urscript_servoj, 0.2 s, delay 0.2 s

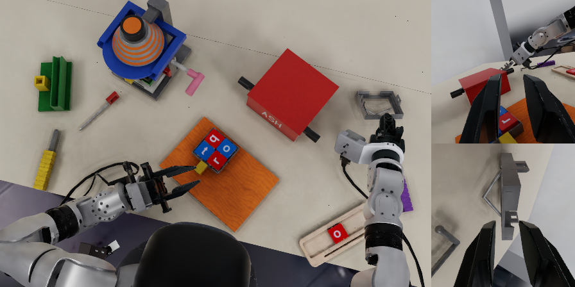R joints -41 -61 36 25 -26 7 12, 402 -306 52, 86 -7 -50, 51 12 85, 23. L joints -16 55 -54 -1 -21 -55 5, 205 41 117, 46 -85 25, -82 -51 -26, 21. Camera 85 -28 911, 23 5 -97, 21 -98 0
servoj([-0.7176, -1.0710, 0.6351, 0.4406, -0.4532, 0.1155, 0.2106]) # right
rq_move(185) # right
servoj([-0.2725, 0.9586, -0.9479, -0.0194, -0.3672, -0.9681, 0.0830]) # left
rq_move(189) # left

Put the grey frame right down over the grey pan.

servoj([-0.7927, -1.0047, 0.6664, 0.6107, -0.4783, 0.0330, 0.1843]) # right
rq_move(186) # right
